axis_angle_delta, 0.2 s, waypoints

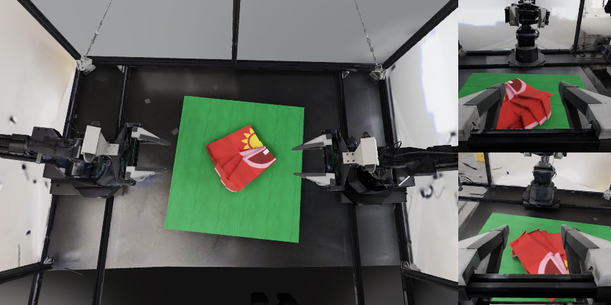R -11 -160 297, -4 99 -9, 100 5 7, 58. L -9 174 309, -4 -100 -7, -100 4 1, 60. Camera -148 14 962, 23 0 -97, 3 -100 1

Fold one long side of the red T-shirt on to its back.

right position: 1.4 4.5 -1.2; rotation: -0.86 -0.52 0.00 17.5; gripper: 5.0
left position: 0.6 1.1 0.7; rotation: 0.97 0.06 0.24 11.3
